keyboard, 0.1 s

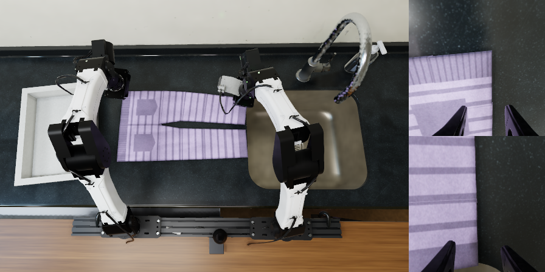R 101 854 374, -21 95 22, 15 -19 97, 33. L -315 844 394, 1 98 20, 13 -20 97, 34. Camera 915, -3 97 24, 100 3 0

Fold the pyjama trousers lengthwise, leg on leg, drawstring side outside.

R> d3 L> q1
